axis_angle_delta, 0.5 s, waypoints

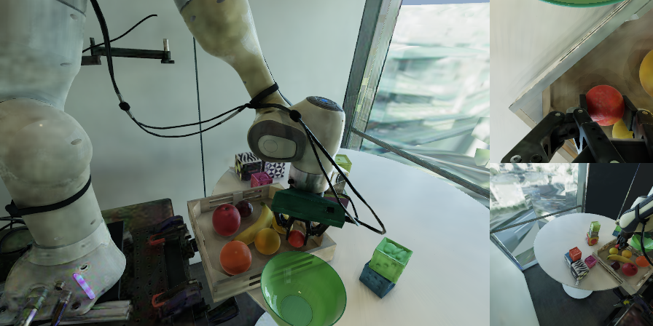R 478 -91 35, -1 1 -100, -76 65 1, 40. Camera 183 -449 488, 33 81 -48, 93 -36 3

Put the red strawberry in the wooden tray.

position: 0.3 -0.4 -0.4; rotation: -0.70 -0.69 -0.15 1.1; gripper: 0.0
